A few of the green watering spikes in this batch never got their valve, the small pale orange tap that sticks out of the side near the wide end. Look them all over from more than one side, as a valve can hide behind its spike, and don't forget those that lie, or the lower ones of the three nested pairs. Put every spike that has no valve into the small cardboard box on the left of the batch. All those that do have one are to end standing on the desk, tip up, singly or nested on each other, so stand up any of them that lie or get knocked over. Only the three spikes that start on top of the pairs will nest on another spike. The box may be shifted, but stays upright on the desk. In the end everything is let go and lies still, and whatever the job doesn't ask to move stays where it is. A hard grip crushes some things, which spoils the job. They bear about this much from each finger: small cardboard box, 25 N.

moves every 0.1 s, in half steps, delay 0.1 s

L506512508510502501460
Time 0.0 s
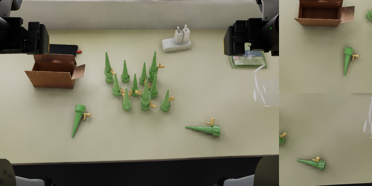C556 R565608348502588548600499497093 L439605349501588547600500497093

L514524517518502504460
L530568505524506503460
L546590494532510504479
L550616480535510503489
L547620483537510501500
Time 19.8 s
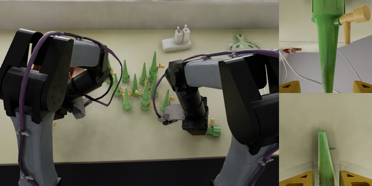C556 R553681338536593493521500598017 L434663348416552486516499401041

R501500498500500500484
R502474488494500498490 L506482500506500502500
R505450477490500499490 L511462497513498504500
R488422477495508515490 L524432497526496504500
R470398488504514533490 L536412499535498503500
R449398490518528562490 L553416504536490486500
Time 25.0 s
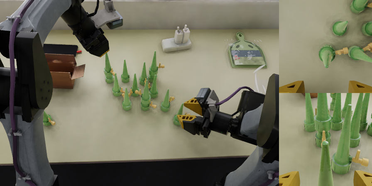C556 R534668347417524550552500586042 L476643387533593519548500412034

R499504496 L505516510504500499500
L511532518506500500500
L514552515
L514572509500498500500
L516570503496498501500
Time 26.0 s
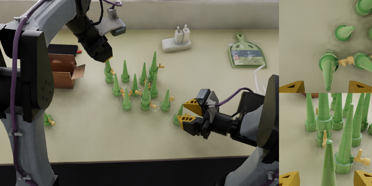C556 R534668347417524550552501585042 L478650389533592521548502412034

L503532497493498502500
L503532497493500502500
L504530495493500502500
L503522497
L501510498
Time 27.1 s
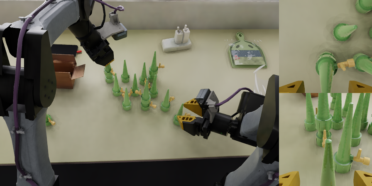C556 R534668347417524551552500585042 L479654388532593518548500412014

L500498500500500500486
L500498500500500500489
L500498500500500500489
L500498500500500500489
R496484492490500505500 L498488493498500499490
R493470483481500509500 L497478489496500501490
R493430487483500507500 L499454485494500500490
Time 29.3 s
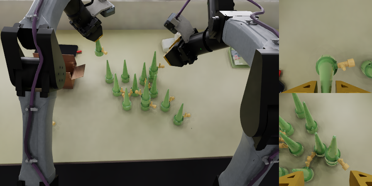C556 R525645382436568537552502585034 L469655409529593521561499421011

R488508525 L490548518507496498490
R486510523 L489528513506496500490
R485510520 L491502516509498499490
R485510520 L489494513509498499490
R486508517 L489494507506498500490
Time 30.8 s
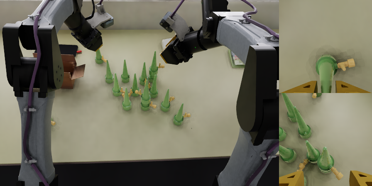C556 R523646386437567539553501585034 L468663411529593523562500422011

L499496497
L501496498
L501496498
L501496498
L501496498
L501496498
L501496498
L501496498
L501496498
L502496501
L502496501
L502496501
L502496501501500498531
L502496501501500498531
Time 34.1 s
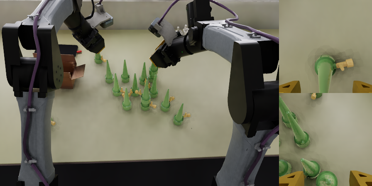C556 R516654389437567538552500586034 L468663411529593524562500422041

R499506502
hold
hold
hold
hold
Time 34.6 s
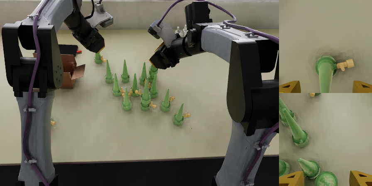C556 R516656390437567539552500585034 L468663411529593524562500422041

R501498498498500499466
R501498498498500499466
R501498498498500499487
R501498498498500499490
R501498498498500499490
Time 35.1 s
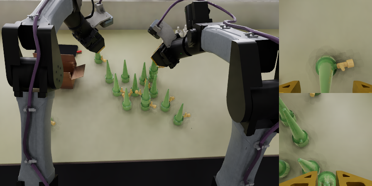C556 R516656390437567539552500585011 L468663411529593524562500422041

R501498498498500499490
R500488494496500501490 L501484492497500501500
R502478488492500499490 L499468483496500501500
R502450486492500499490 L502432482498502499500
R501420490494500500490 L502402482500504500500
R500392494 L512390470506510500493
R500376494 L521396454511516499493
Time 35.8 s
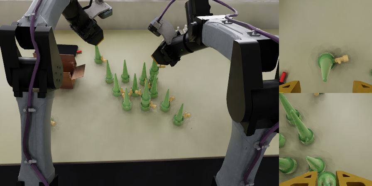C556 R516652389438570535552504585011 L468650411529592527562503422040

R500372494506498502490 L530452405499524502495
R501368496510498501490 L538496374493530502500
R523408495516496501490 L539544378489526503500
R543452491519494500490 L545566411493524502500
R577522470515494500490 L540578460497518501500
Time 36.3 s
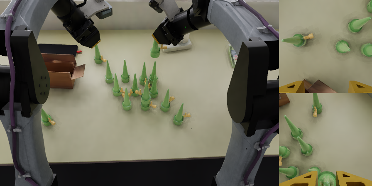C556 R516635391438569537552501585011 L470639390532592522554501416034

R604570457513494500490 L533584489497512501500
R607592446511496504490 L523562505500508500500
R594586448517496505490 L518542510502506501500
R558560464523494507490 L516534509502506501500
R534538479527494507490 L515534505
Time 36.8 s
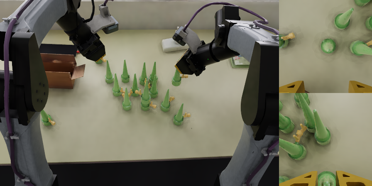C556 R537661377440573532555509583011 L473646386532593520551501414034

R511512499527492507490 L515534500498506499500
R503502505523492507490 L515534499497506501500
R502492507519494506490 L513532498497506501500
R503490503515496505490 L508522501
R504490501511498506490 L501518503
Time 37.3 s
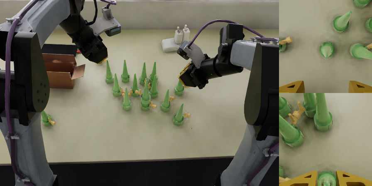C556 R537665377438570536553503585011 L475648386533592519549501413034

R504490499509498505490 L497514501
R505490497507498504490 L497514501
R505490497507498504490 L498512499
R505492497507498504490 L496510499
R503490497 L498504499
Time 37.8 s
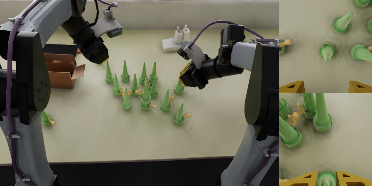C556 R537665377437569537552502585011 L475650386533593519548501412034

R503490499
R502492501
R500492500
R500492500
R500492500
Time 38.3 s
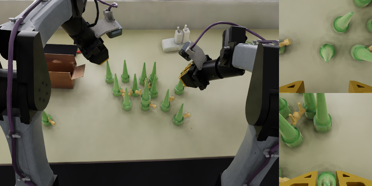C556 R538665377436567538552501586011 L475650386533593519548501412034

R499494502
hold
hold
hold
R500500500498500499532
R500500500498500499532
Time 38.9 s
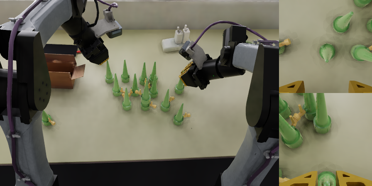C556 R538664377436567538552501586018 L475650386533593519548501412034

R500500500498500499524
hold
hold
hold
L505516510503498499500
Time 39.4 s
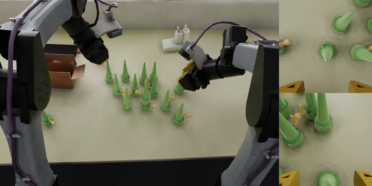C556 R538664376436567537552501586042 L475650386533593519548501412034

R501498504 L513534519507498498500
R501498504 L517554518504498499500
R501498504 L523568514500498500500
L524558512
L520546509502500501500
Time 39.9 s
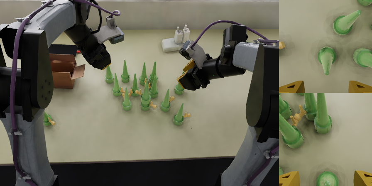C556 R538664377436567538552501586042 L477658387533593517548499412034

L512524508
L505512510
L504506508
L503506505
L503508503
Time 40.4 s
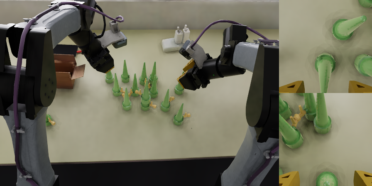C556 R538664377436567538552501586042 L479661388533593517548500412034

L503508503
L503506503
hold
hold
hold
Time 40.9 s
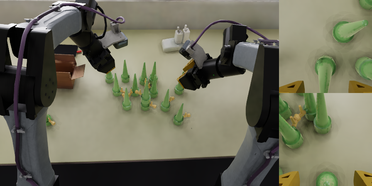C556 R538664377436567538552501586042 L479662388533593519548500412034

hold
hold
hold
hold
L499500497498500499466
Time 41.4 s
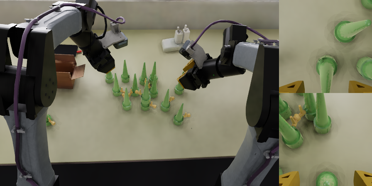C556 R538664377436567538552501586042 L479662388532593519548501412034

L499500497498500499466
L499500497498500499486
L499500497500500500491
L499500497500500500491
L501500498498500499491
R499482491494502500500 L498480487494500500491
R499464483487502500500 L496462473487500502491
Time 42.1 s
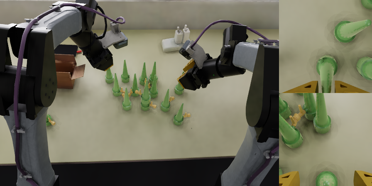C556 R538664377437568537552501585042 L479662388532593519548501412010

R507434477479520493500 L479418481490502512491
R515410473473538487500 L463378492495504522491
R519402454467560479492 L434356504503510537491
R518406436462576475492 L410362501503514549491
R522424417462588475495 L382390488500516565491
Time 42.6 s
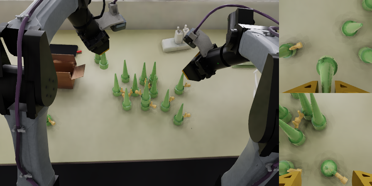C556 R540648373451577541569505572034 L475640392522595523545511412010

R533440408464598476500 L359412481498514573491
R543446411476598478500 L342442475496514580491
R547450412485594481500 L336458475497516583491
R539464429493574487500 L357490474492514571491
R532478445499556491500 L378508476491512556491
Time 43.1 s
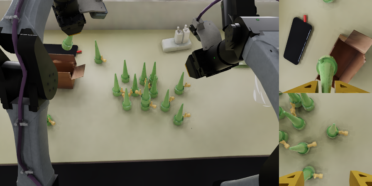C556 R543635359481586547594502535034 L454631392488596525532527409010

R524498465497536495500 L412516472490508537491
R515512478495524496500 L436510478497506522491
R511516487495514496500 L459484489506504514491
R507514490497510497500 L473466498512502508491
R505514491499508497500 L479452506517502507491
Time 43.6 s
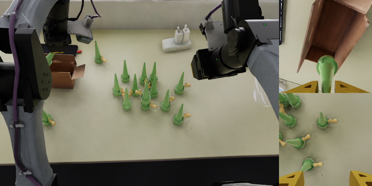C556 R545631354491587549598501518034 L442642387472595511524518405010

R502512492499506497500 L482452503515502507491
R502508494 L482454498513500506491
L482456496511500506491
R502496501 L485460495511500506491
R501496503 L489474496507500504491
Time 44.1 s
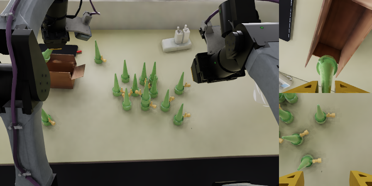C556 R546633353493588547599500515034 L441639388470594516523524406010

R499498504 L494492498
R498498506 L498506499
R498498506 L500512500
R498498506 L500512500
R499500504 L500512500
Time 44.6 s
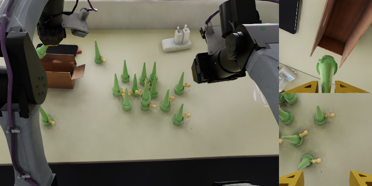C556 R546633353493588548599499515034 L440635387469593519522527406010

L502510501
L501508503
L501508503
L501506503
L501506503
L501506503
L501506503
L501506503
L501504503
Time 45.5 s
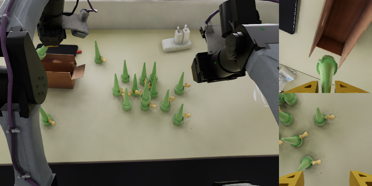C556 R546633353493587548599499515034 L440636387469593518522526406010

hold
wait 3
L496518507
L491540514501502496491
L484574512497502497491
L477598505490502497491
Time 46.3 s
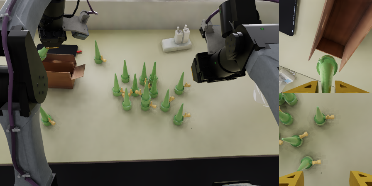C556 R546633353493587548599499515034 L439639388469593518522525406010

L478602503489502496491
L482598503489502494491
L489578501491502495491
L494560498493502496491
L500536500497502495491
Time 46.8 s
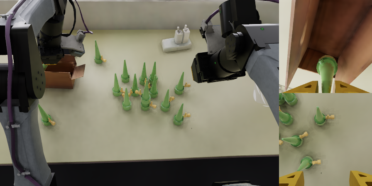C556 R546633353493587548599499515034 L434656387468594509523518404010

L505522497
L505514497
L506512495497502495491
L506512494497502495491
L506512494497502495491
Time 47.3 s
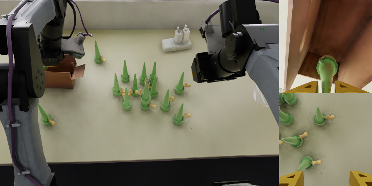C556 R546633353493587548599499515034 L433659388468594510523518404010

L504510493
L504506495
hold
hold
L500496500
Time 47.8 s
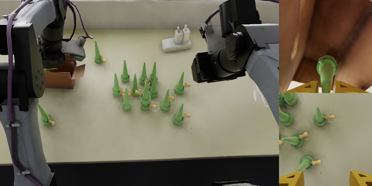C556 R546633353493587548599499515034 L434661387470595509523516404010

L500494500
L500496500
L500494500
L500496500
L500496500
L500496500
L500496500
L500496500
L500496500
L500496500
L500496500
L500496500
hold
L500496500
L500496500500500500514
L500496500500500500509
L500496500500500500507
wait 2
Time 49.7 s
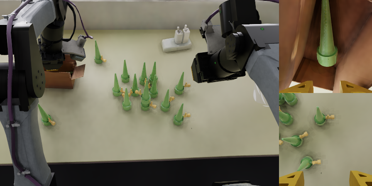C556 R546633353493587548599499515034 L434661387470595509523516404019

hold
hold
L501474492496500499500
L504454482492498498500
L535434494499492489500
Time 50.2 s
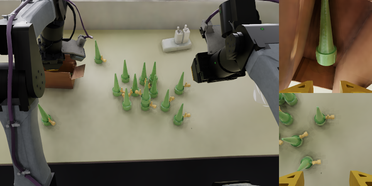C556 R546633353493587548599499515034 L434659387470595508523515404018

L567428507505486478500
L616444512506480466515
L658466512505478458515
L685492500496478453509
L692510490487476450500
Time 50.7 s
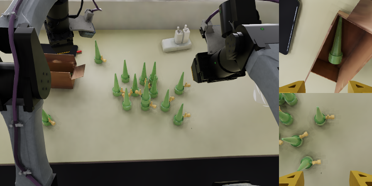C556 R546633353493587548599499515034 L449643392483597518532523408033

L686516483482474450500
L681514478480474450500
L660522484484480457500
L642532490489486463500
L593558490486488477500
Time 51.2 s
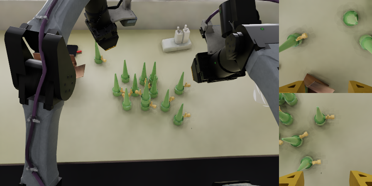C556 R546633353493587548599499515034 L484640389510598515544509411033

L556580490485492487500
L528576496485494493500
L520552504493496496500
L519528514500496494500
L519528512500496494500
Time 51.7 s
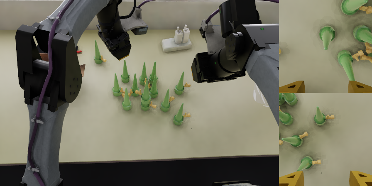C556 R546633353493587548599499515034 L489647386513599509547502412033

L518528510497498495500
L517528507497498495500
L515526505
L511524504
L508520501
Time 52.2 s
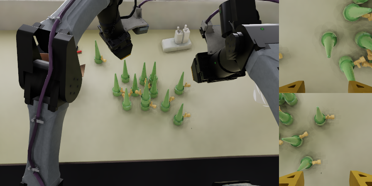C556 R546633353493587548599499515034 L490648388515598510549502413033

L506510500
L503502497
hold
hold
hold
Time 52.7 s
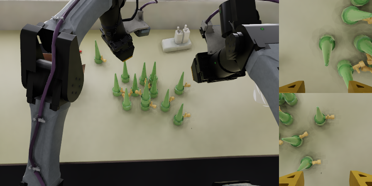C556 R546633353493587548599499515034 L491650388515598509548500413033

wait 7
L504516508503500499500
L510532516505500497500
L510548514
L512552514504500499500
L513544511
L513530511504500499500
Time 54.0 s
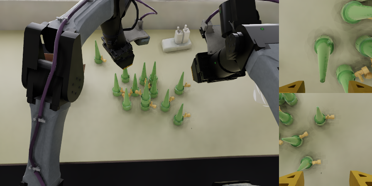C556 R546633353493587548599499515034 L491659387514599507548499412033

L509520511
L505508512
L503506511
L502506507
L502506507
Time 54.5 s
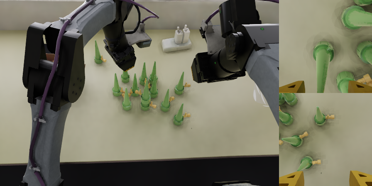C556 R546633353493587548599499515034 L493661388515599508548500412033

L502506507
L502506507
L501506504
L501506504
hold
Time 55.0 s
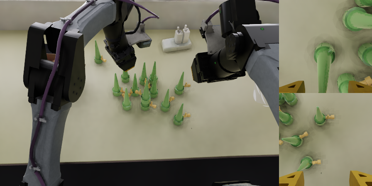C556 R546633353493587548599499515034 L493662388515599508548500413033

hold
hold
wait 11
L500498500501500498466
L500498500500500500466
L500498500500500500486
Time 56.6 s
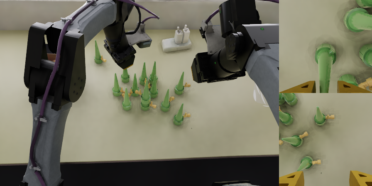C556 R546633353493587548599499515034 L493662388515599508548500413012

L500498500500500500491
L500500500500500500491
L501500498500500500491
R494498505495486494491 L496482486493500502491
R489496509491472489491 L491464474489500503491
R476486530487448481495 L489422474489504501491
R465470550488430479500 L487396469486510498491
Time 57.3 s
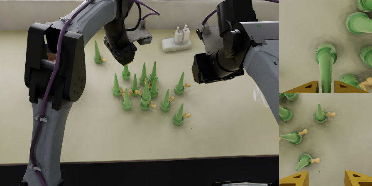C556 R545635355493590543597496524026 L493657390515598510548501413009

R454468565488416479500 L464386480492518487491
R446478565485408481500 L439394487495524475491
R440494558483402482500 L397422480496530467491
R438502552480400483500 L369438484500530460491
R437516545481398488500 L362446473508534456491
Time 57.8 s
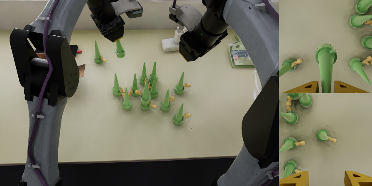C556 R538631371488594532575487565026 L484637394527595515541503409009

R437524539480398491500 L372434461519536454491
R435538532479400493500 L382428448530536451491
R435546528480402496500 L388426443539536449491
R439562521481418500500 L387440441544530449491
R445572516482436503500 L385456445547524450491
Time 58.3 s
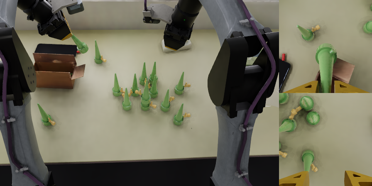C556 R527639387483597517525488596026 L451632391549585520532504405009

R462570494480458504500 L393474441544514453491
R474562481478476503500 L403480442543508457491
R482534477482486505500 L437488455530502465491
R488520477486492506500 L466494468519498473491
R490516478486494506500 L502506482505500477491
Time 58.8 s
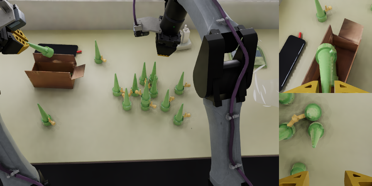C556 R523649390482598507504494600026 L423635383564568535534516407009

R490514478486496506500 L528518492496504480491
R490514478486496506500 L527512496497504482491
R490514478486498506500 L525510495497502482491
R493512481488498505500 L521506494499502485491
R497506484491498503500 L519500493499500485491
